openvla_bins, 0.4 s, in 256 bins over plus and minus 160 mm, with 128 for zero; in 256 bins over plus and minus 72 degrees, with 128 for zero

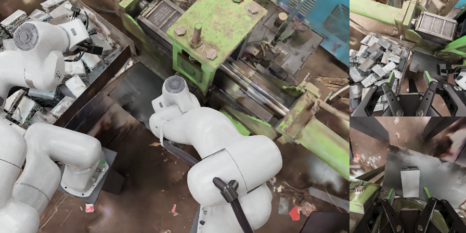R 6 -7 1364, 1 29 96, -93 -35 12, 88. L -302 -249 1108, 19 -16 97, 94 33 -12, 88. Camera 1379, 0 -29 -96

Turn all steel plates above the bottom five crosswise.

128 128 128 128 128 128 255 128 128 128 128 128 128 255
